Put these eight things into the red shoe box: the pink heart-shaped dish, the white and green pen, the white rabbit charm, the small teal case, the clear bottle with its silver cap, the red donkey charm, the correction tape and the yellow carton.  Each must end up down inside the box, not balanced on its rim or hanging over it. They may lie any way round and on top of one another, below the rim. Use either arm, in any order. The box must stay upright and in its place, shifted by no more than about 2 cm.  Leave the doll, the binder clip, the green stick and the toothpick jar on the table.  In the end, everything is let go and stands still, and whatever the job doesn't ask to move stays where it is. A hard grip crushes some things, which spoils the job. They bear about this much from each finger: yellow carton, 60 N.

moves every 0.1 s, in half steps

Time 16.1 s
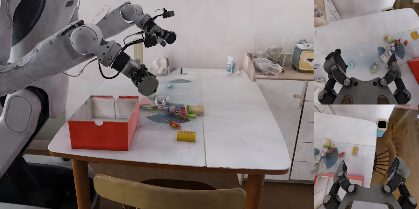C521 R498572474582558501503499400121e376567478 L516565620577557470463500407120e399563620

R509516512500502504488 L499518514502502504489
R521532523502502508488 L499536530504504508489
R528544535503504518479 L498548542509506516481
R530548535503508526485 L498550544513508523486
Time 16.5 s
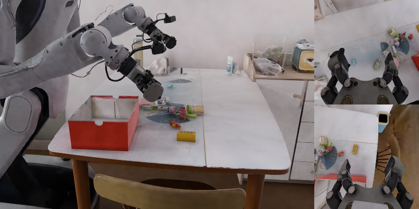C521 R501580478575566499499499400100e382567480 L515573626570565470460501408103e401561626

R534544542505508526478 L500548544515508523479e520476579
R536542540505508526485 L500548542515510525486e518470587
R536544540505508526478 L494556544517512527479
R536544540505508526485 L498554542515512525486
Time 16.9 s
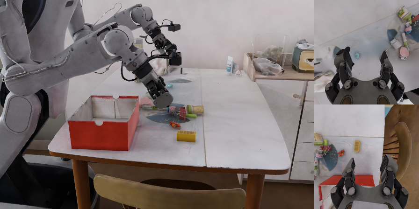C521 R507590485560580496493501400073e396566485 L515584635555579473453502412078e406556640

R532544540503506526478 L500550540515510525479e529462565
R532544538503506526484 L500550542515510527485e531454570
R532544538505508526482 L496554546517512527479
R530544535505508526490 L496554542517510525486
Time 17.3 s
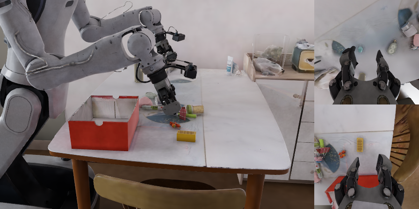C521 R513600492543590495487501401049e410562490 L514595644537590479446502416052e413549650

R525534529503506520495 L498548536515510525488e540460536
R519524521501504514500 L498546534513510523495e542454536
R513520517501504512500 L498536534511506517500
R511520517501504512500 L499528520507504514500
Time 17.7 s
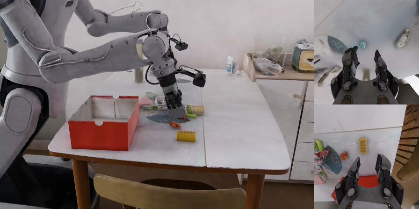C521 R516605496533594495483501401046e419558493 L513603650523596485441501419045e420542654

R511518515502502510500 L501522516507504512500e525472515
R511518513502502508500 L501520514506504510500e523468521
R511520513502502506500 L497520520508504508500
R509522514 L499520516506504506500
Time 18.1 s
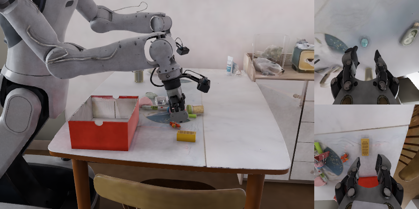C521 R518609498528596495482500402046e423555494 L513608653516598488439500421045e425538656

R506512508 L500512508
R504512506 L500512506e509478514
R506514504500502502500 L502514506500502502500e509476516
R504516506 L497516516504502504500
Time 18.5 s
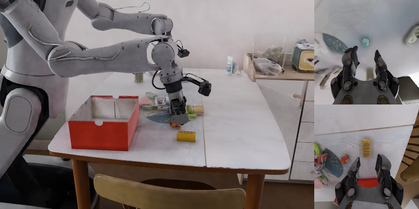C521 R519612499527596495482500402046e424554495 L513610655514598489438500422045e427536658

R504508504 L500508504
R500502502 L500508502
R500500502 L500512502e506488506
L498514504e506486508
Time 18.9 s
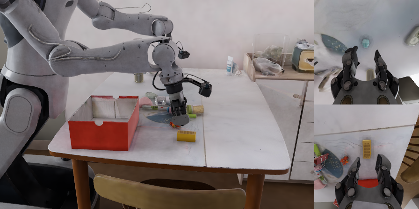C521 R520613499527596495482500402046e425554495 L513612655514598489438500422045e427535658

L498512510
L500506504
hold
hold
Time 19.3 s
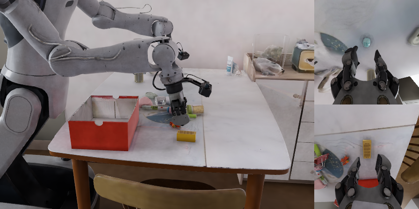C521 R520613499527596495481500402046e425553495 L513613656514598489438500422045e428534658

hold
R506522500 L502524496
R512546499 L504548496
R510554498 L500560494
R512552499 L504556494
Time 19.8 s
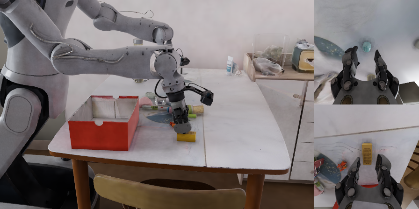C521 R522622499527596495481500402046e427552496 L514623656514598489438500422045e430536655

R510538498 L504542494
R506528498 L502530496
R506512500500500500460 L502514500500500502460
R502502500500498500460 L500504500500500502460
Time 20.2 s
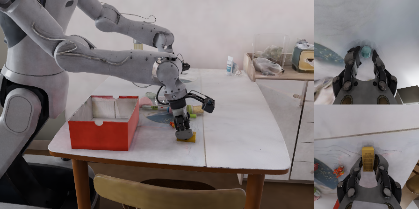C521 R523627499527596495481500402031e430550496 L514628655513599489438499422029e433537651

R502496500500498498467 L502498500500500500468
R502498500500500500471 L500500500500500500475
R500500498500500500471 L500500500500500500475
R502498498500500500471 L500500500500500500475
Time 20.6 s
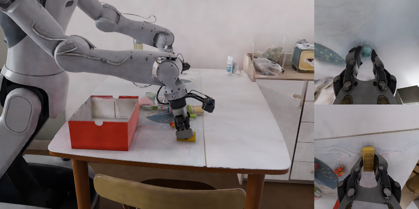C521 R523627499527596495481500402029e430550496 L515628655513599489438499422026e433537651

R502488498 L500490500
R500478498 L500480500
R502458498 L502460502
R500446500 L500446502e482482533
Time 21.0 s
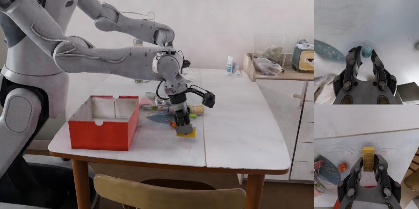C521 R523621499526596496481501402029e429550495 L515622654513599489438499422026e432536654

R504438498 L502436502e482476535
R504436498 L498436506
R502460498 L500462502
R502486498e498502490 L502488502
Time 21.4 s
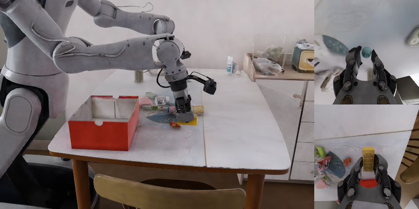C521 R523611499527596496481501402029e429551495 L515612655513599489438500422026e430532658

Re498502490
R500502494
hold
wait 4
R478488499 L489496479
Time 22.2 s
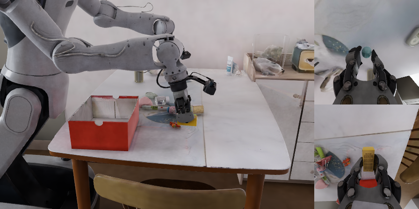C521 R522610499527596495481500402029e427552494 L514612654513599489438499422026e429532659

R456478500500498500490 L478492459500504500490
R442474501502492494490 L470490447502514500490
R438472501504488490490 L469488444502518500490
R434472499509488488490 L469488440502520502490
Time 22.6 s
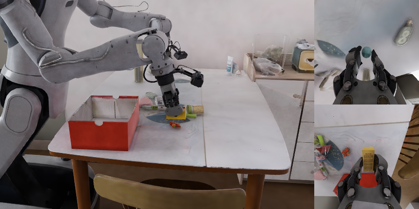C521 R512604499532595500487504401029e416559490 L509610644512599489431500427026e425533661

R432472499511488486490 L467488440504522502490
R430474497509488488490 L467488440502524500490e491486516
R431474481501484486490 L467490440502524502490e495482516
R432474491501486488490 L467490444504522502490
